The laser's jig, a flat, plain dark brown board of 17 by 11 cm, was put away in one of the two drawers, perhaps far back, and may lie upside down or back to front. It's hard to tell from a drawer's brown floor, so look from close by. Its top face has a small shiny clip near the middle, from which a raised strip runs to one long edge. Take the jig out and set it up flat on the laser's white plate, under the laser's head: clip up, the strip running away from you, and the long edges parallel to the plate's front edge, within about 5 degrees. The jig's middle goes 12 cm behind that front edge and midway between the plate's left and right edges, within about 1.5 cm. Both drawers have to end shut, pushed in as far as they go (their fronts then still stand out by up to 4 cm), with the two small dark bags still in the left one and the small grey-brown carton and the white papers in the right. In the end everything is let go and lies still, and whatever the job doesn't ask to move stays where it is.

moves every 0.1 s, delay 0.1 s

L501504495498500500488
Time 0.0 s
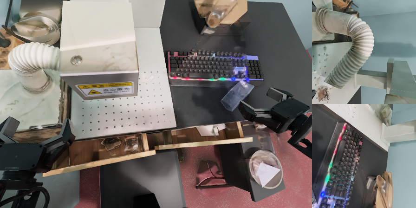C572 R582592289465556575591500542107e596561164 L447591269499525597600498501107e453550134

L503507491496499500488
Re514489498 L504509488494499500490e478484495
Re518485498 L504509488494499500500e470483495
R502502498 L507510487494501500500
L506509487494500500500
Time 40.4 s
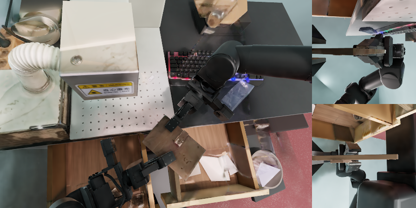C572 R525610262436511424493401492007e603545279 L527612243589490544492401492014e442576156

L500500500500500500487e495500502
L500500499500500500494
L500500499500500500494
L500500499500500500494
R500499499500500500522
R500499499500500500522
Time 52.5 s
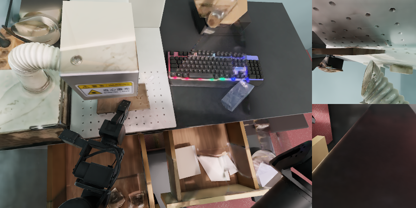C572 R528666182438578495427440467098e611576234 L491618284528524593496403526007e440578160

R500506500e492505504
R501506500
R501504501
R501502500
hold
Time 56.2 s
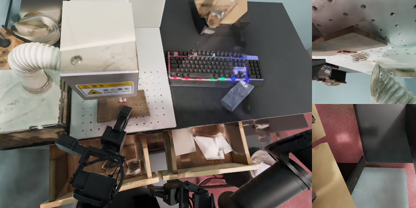C572 R523668217448583520415449488099e610575241 L492618277527535590510406533031e438575156

R495498525503505499500 L500493487501500499509
R495497527504505499500 L500494487501500500500
R495497527504505500500 L500493487502500499500
R495497526504505500500 L500493487
R496497521503504500500 L500497491
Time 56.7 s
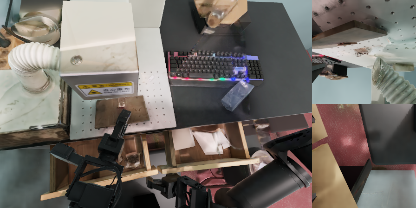C572 R522668224452584525413452492099e609575242 L491614272527531591509405530039e436571152

R496497521503503500500 L501499496
R496497522503502499500
R496497525503501498500e495498513
R496497527504502498500e495497514
R496496527504502499500
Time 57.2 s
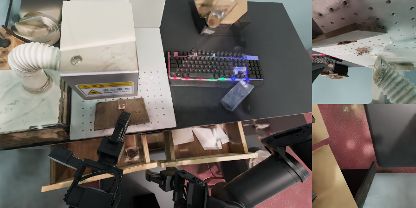C572 R521668231455585528411455493099e608575245 L492613271527531591508405530039e436570151

R496496525503501499500
R497497518
R497497520503502499500
R497497522504502499500
R496497525504502499500
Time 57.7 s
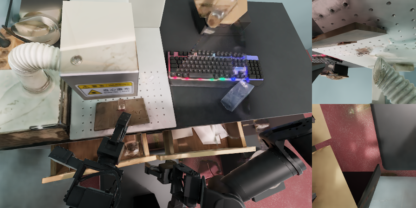C572 R521668236458586530410458493099e607574248 L492614271527531591509405530039e436570151

R496497527504502498500
R496496527504502498500
R497496526504501499500
R497496520
R497497519503501499500
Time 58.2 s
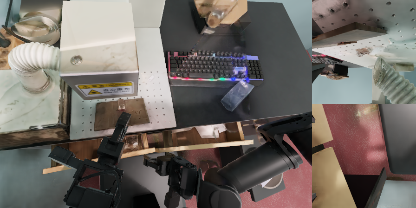C572 R520667244461586533408461492099e605574251 L492614271527531591509405530039e436570151

R497497520502502499500
R497497521503502499500
R497496521503501499500
R497496520503501499500
R497496519503502499500
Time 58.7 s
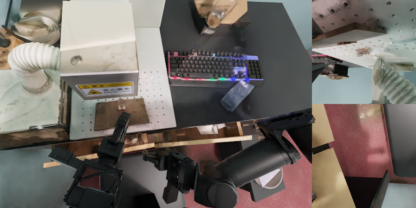C572 R520667248464587535407465492099e605573253 L492614271527531591509405530039e436570151

R497496518503502500500
R497497517
R498497517503501500500
R498497516503501499500
R498497515
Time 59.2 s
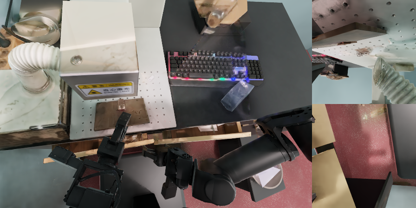C572 R519667252466587536406466493099e604572254 L492614271527531591509405530039e436570151

R497497515
R497497515
R497497515
R497497515
R497497515
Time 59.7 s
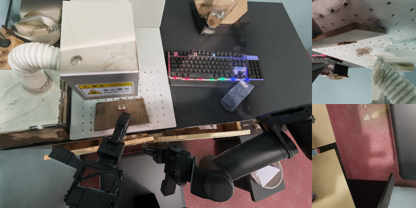C572 R519667254467587536406467493099e604572255 L492614271527531591509405530039e436570151

R497497515
R498497515
R498497515
R498497514
R498497512
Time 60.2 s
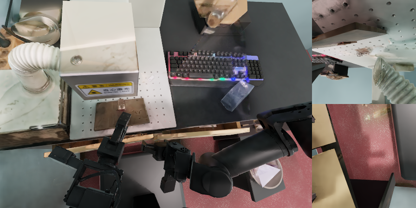C572 R519667256466587536406467492099e603571256 L492614271527531591509405530039e436570151

R498497511
R498497510
R498497510
R499498508
R499498507
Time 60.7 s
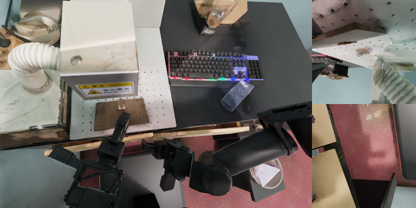C572 R518667258466587537406467492099e603571256 L492614271527531591509405530039e436570151

R499498505
R499498505
R499498505
R499498505
R499498505
R499498505
R499498505
R499498505
R499498505
R499498505
R500495500 L500501500500499499487
R501492495 L500502499498498497487
R501490491 L500503499497498496490
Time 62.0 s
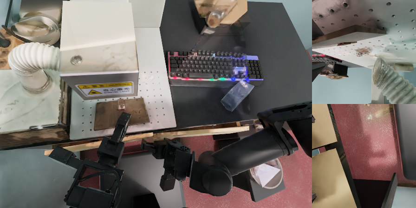C572 R518665258466586539406466492099e604571256 L492614270527532591507405531030e436570151

R502491486 L500502499497498496500
R503493481 L499502500497498496500
R504496480 L499502500498498497500
R503496480 L499502500498498498485
R503495480 L499502500498498497485
